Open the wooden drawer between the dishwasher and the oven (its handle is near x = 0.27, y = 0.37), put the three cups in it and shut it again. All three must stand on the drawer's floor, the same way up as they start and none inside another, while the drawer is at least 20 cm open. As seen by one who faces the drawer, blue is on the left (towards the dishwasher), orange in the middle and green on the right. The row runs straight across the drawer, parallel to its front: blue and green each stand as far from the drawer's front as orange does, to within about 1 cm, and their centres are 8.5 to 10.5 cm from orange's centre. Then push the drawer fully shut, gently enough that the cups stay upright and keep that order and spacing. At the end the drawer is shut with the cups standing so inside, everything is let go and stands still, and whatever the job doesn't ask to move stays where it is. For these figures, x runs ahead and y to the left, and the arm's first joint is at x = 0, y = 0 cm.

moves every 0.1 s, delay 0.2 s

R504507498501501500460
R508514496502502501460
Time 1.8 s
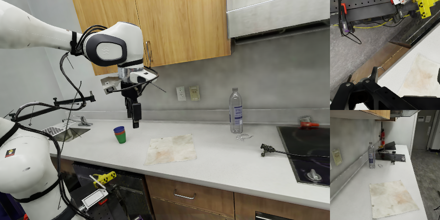C518 R458558400479597509462484591088e371470334

R518531492506505501460
R526545489509507502460
R534560485514511504463
R538570483518514505472
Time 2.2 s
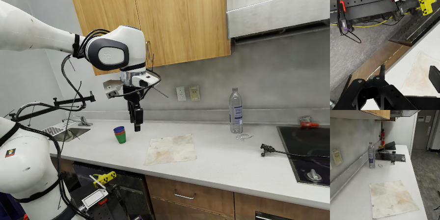C518 R461562399479597512465481592063e374470335

R542576482521517506480
R544578481523519506490
R545579481524521506500
R547580481523521506500
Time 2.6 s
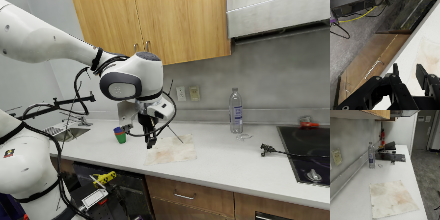C518 R471582395478592534480462590031e385467339

R547583484522520506500
R550585486521519505500
R550589490519518505500
R550592491519516505500
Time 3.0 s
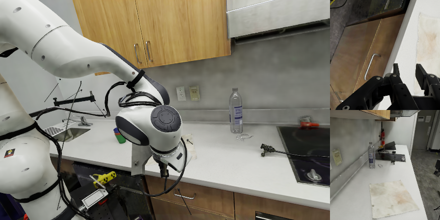C518 R482604390484576563504437577030e410468349

R545595495517514504500
R541596499516512504500
R532586505512507503500
R525575510508504501500
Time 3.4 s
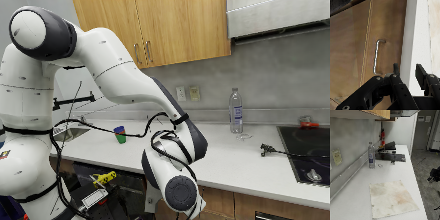C518 R493628388495562578521424562030e441483363

R520556512505501500500
R517540513504500499500
R515525511503500499500
R513516509503501498500
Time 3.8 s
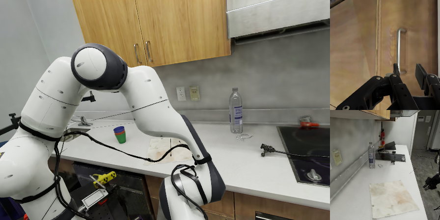C518 R497649389497557582526421555030e459503367

R511508505503501498500
R509503502502501498500
R508500501502502498500
R507498501502502498500
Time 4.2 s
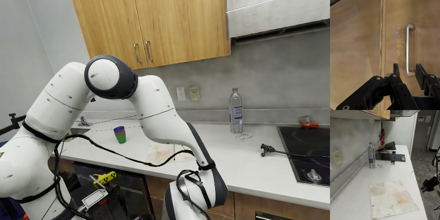C518 R499656392496556583526421555030e463509368

R507498501502502499500
R506498501
R506498501
R506498501
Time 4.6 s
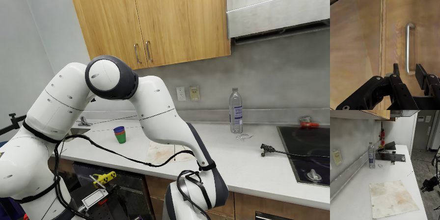C518 R499657392497556583526421555030e463510368

R506498501
R505498500
R504499500
hold
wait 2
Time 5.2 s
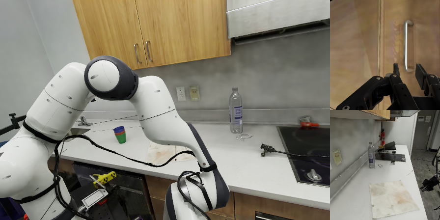C518 R500656392498555583526420554030e464510367

hold
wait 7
R499504510
R498508519
R497511524
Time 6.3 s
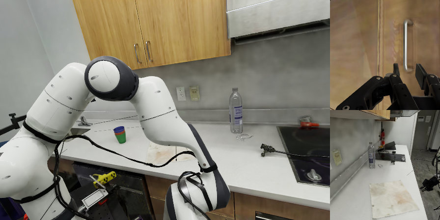C518 R501656392498555584526419553030e464510367

R497511518
R498512515
R499512511497499500500
R500512510497499499500
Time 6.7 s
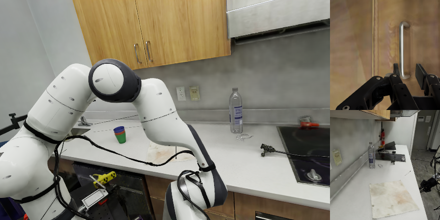C518 R500658398499552585526418551030e464512368

R500511508497499499500
R500511508497499500500
R499510507497499500500
R499510507496500500500
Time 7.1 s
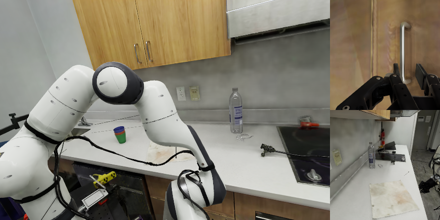C518 R500660402498552585526418551030e465513370

R499510507496500500500
R499508505496500500500
R499507502497499500500
R500506500497499500500
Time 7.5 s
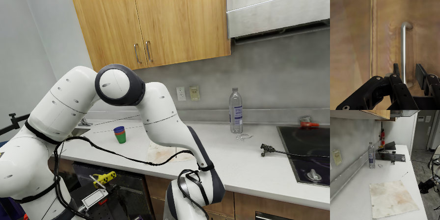C518 R500661404499552585526418551030e465515371

R500505499497499500500
R499504499497500500500
R499504498497500500500
R499504498497500500500
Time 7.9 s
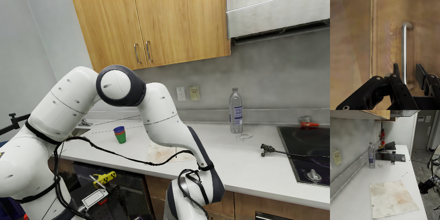C518 R500662405499552585526418551030e465515371

R499504498497499500500
R499504499497499500500
R499503499497499500500
R499503498497499500500
R498504498497500500500
R498504498497499500500
R498504498497499500500
R498503498497500500500
R498503498497500500500
R498503499497500500500
R498503499497500500500
R498503498497499500500
R498503498497499500500
R498503498497499500500
R498503498497499500500
R498503498497499500500
R498503499
R498502500
R498500501
hold
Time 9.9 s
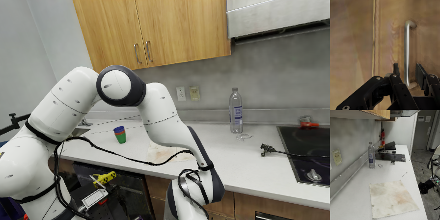C518 R500663404499554584525419552030e465515372

hold
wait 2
R499499500499500501470
R499499500500500501470
R499499500500500501472
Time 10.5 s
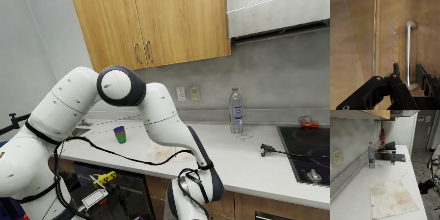C518 R500663404498554584525419553029e465515372

R499498500500500501481
R499499499500500501490
R499500499500500501491
R499500499500500501491
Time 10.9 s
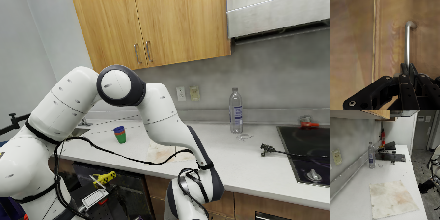C518 R500663405498554584525419553009e465515372

R499500499500500501491
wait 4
R496500492
R493500485
R485500469494500503491
R478500453489500506491
R469501435482501509491
R463501422477501510491
R461501416474501511491
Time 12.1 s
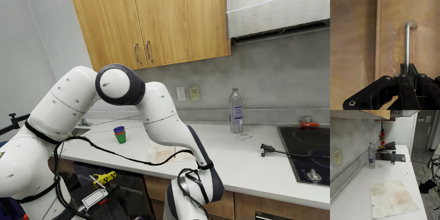C518 R498663401496557582526421556009e464514372

R460502415472502511491
R461502418473502511491
R462502421473502511491
R467502432479501508491
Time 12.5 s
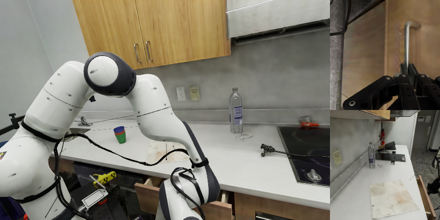C518 R489663380489572568533438571009e461507371

R471502442485501506491
R477502455491501503491
R481502463495501502491
R485502472497501501491
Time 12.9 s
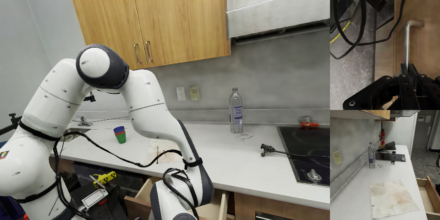C518 R481663362484582554538454581009e459504372

R487501477
R490501483
R492501486
R493501489
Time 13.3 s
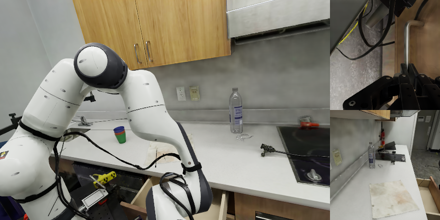C518 R478663356483584552539457581009e459503370

R493501490
R493501490
R493501490
R493501490
R494501491
R495501494
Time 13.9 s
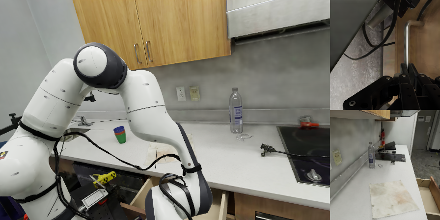C518 R477663355483584552539457581009e459503370

R497501497
R498501501
R499501503
R500501504
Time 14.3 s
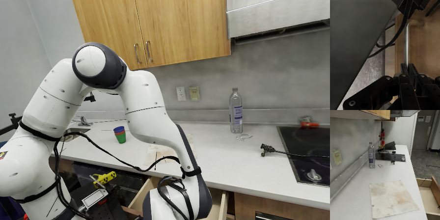C518 R476663352484584552539458582009e459503369

R500501504
R500501504
R500501504
R500501502500500500517
R500500500500500500517
R500494500500500500517
R503486503501500500509
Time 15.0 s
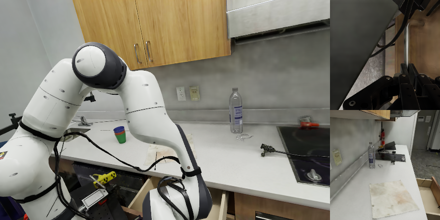C518 R475663351484584551539458582013e459503369

R507471506
R509456506
R511433507502500498500
R513414511502499497500
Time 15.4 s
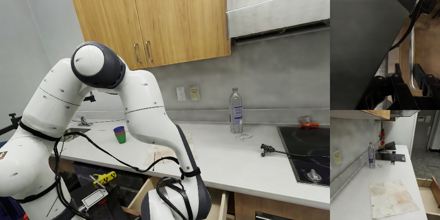C518 R474662349482585550538460583026e458501368

R508399516500492495500
R506391526501485491500
R500398543502481488500
R494408556503480488500
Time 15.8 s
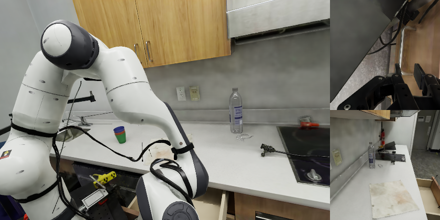C518 R477643344478587544530463588026e446488365

R485422573503479487500
R478431583503478487500
R471443594503476486500
R467452600503475486500
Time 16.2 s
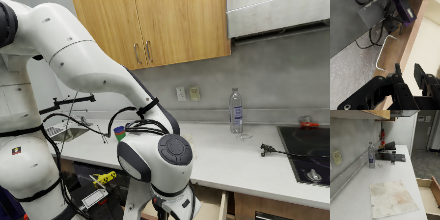C518 R476619354475591534503466594026e418470352

R463464601502474486500
R460473598500473487500
R458480594498472488500
R457483591497472489500
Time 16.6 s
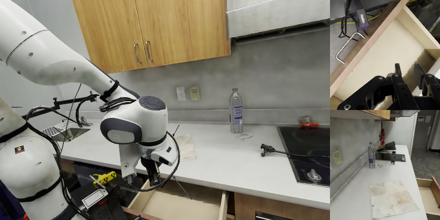C518 R468607381479594527472468590026e397467337

R456484589496472489500
R455484587496472489500
R453484586495472489500
R454484586495473489500
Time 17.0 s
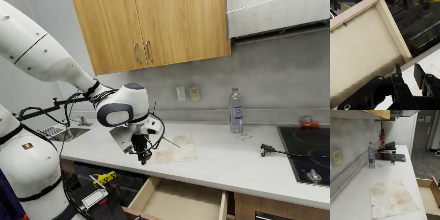C518 R455604408485597518441477577026e394467338

R455485586494473490500
R455487587494472490500
R454489588495473490500
R452490589495474490500
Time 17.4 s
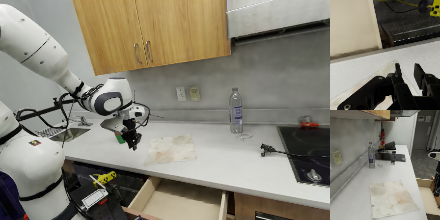C518 R441599432494599510418489556026e393466345

R450491589502478492500
R449491590509481494500
R448491589514484496500
R448490588516486497500
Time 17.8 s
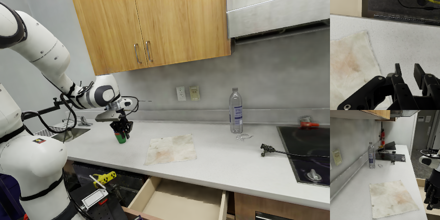C518 R430596453503600508406500533026e395466355

R447489587517487498500
R445489587518488499500
R449491579516490499500
R453493572514492500500
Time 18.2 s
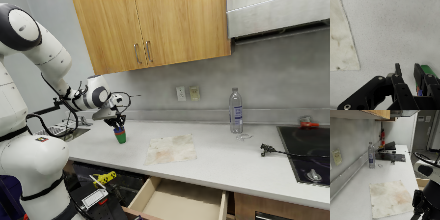C518 R414592481505596529401501514026e396468367

R462495558509495501500
R469496547504497502500
R476496536
R480495529
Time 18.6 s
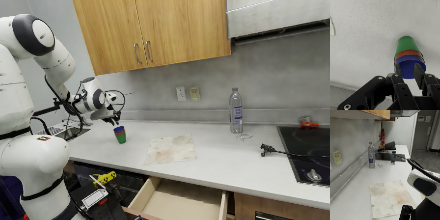C518 R403591500503590543400502504026e396470377

R484496520
R486497513
R488497509
R489497507
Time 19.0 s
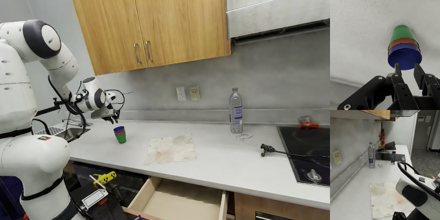C518 R400590506502589545400501502026e397472382

R489497506
R489497505
R489497505
R490498504
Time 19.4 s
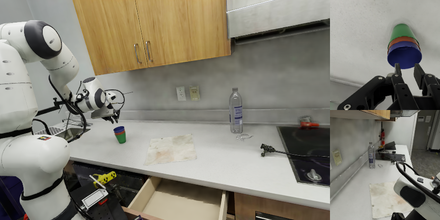C518 R400590507502589545400501503026e397472383

R492499503
R494499502
R494499502
R494499502
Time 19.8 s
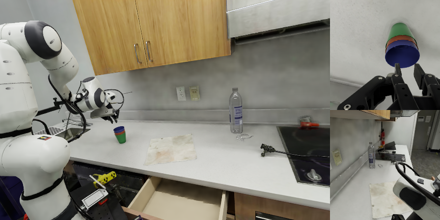C518 R399590508502589545400501503026e397472383

R494499502
R494499502
R494499502
R494498503
R496499502
R498499501
hold
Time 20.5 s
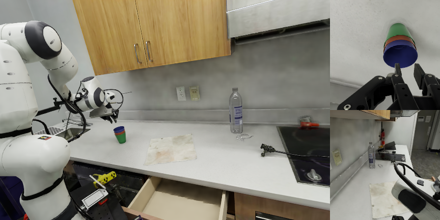C518 R398589508502590544400500504026e397472383

hold
hold
R501508505500499500540
R502516510500500500540
R502524515500500500540
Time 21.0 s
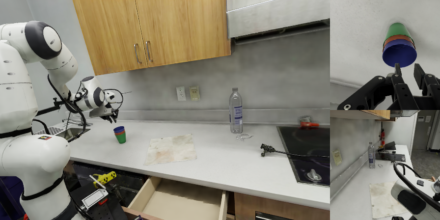C518 R397589508502590543400500504027e397473384

R503528519501500500540
R504529521502500500540
R503529522502500500534
R503528521502500500526
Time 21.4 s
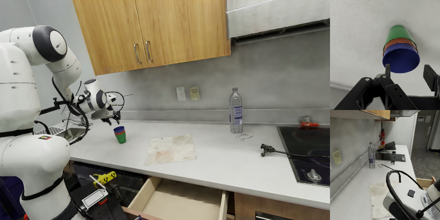C518 R398595511502591542400500504058e397475389

R502528520502500500518
R501528518503500500509
R501529516
R501528514
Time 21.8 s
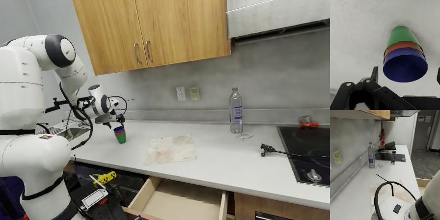C518 R399604515502591541400500504088e398480397

R501524513
R501520512
R501512510
R501509509
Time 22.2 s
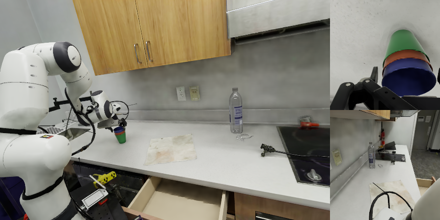C518 R399612517502591542400500504088e398485402

R501507508
R501507507
R501508507
R501508507
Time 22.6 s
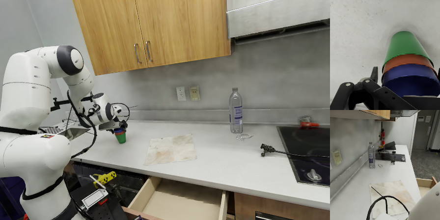C518 R399616519502591542400500504088e398488406

R501508507
R501506506
R501503505
R501500504
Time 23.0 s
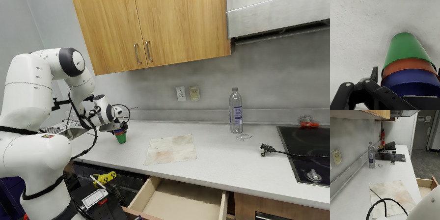C518 R399619520502591542400500504088e398489408

R502499503
R502498503
R502498503
R501498503
R501498503
R501499503
R501499502
R501499502
R501499502
R502499502
R502499502
R501499501
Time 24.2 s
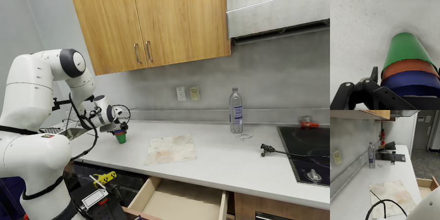C518 R399620520502591542400500504088e398490408

hold
hold
hold
R501499501501500500460
R501500500501500500460
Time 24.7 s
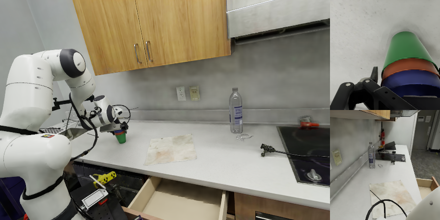C518 R399620521502590543400500504088e398490409

R501500500501500500460
R501500499500500500460
R500501499500500500460
R500501499500500500460
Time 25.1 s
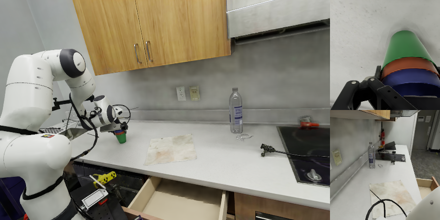C518 R399619521502590543400500504079e398490409

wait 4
R501494499
R501487498
R505479492
R509472487500501500490
R519472471500503500490
R527475456499505501490
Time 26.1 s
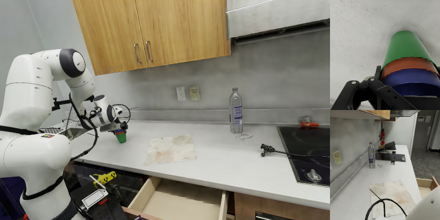C518 R399618522502590544400500504079e398489408

R535481441498507501490
R540485433499508501490
R541488429500509500490
R540489427500509500490
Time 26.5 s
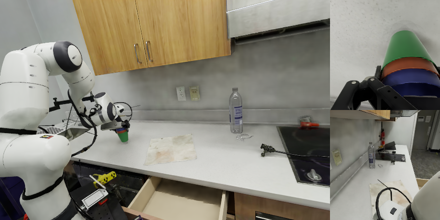C518 R407614513504590544400500509079e400484402

R538490427500510501490
R536489428500510501490
R537489430500511501490
R537489431500511500490
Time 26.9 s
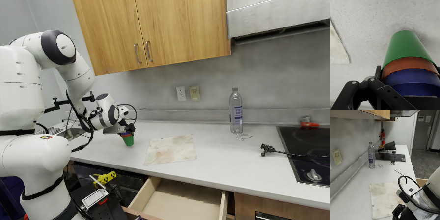C518 R420614494509590543402501519079e402478393

R532492438501510500490
R526496445501509501490
R515501458501507501490
R510506469501505501490
